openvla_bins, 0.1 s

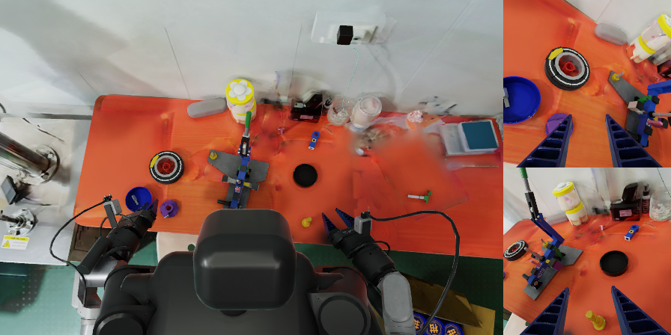R 243 139 1037, -43 -66 62, 90 -22 38, 50. L -321 112 1083, 19 -60 78, 86 -28 -43, 41. Camera 1244, 0 -31 -95

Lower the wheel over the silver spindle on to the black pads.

128 128 128 128 128 128 125 126 124 134 119 128 116 98
